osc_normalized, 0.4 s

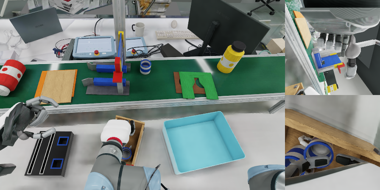R 457 73 64, 2 1 -100, 99 12 2, 11, tips -25 106 202, -23 134 206, -33 93 138, -54 91 136, -77 93 132. L 434 275 320, 3 -100 0, 96 3 26, 68, tips 5 84 205, 6 173 204, 21 107 130, 41 110 127, 63 116 119. Camera 182 11 825, 56 -6 -83, -4 -100 5

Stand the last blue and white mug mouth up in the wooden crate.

[-0.005, 0.000, 0.132, 0.000, 0.000, 0.000, 0.68, 0.000, 0.000, 0.000, 0.000, 0.000, 0.000, 0.000, 0.000, 0.000, 0.000, 0.000, 0.000, 0.000, 0.000, 0.000, 0.000, 0.000, 0.000, 0.000, 0.000, 0.000, -0.42, 0.000, 0.000, 0.000, -0.001, 0.006, 0.001, 0.000, 0.000, 0.000, 0.000, 0.000, 0.000, 0.000, 0.000, 0.000]
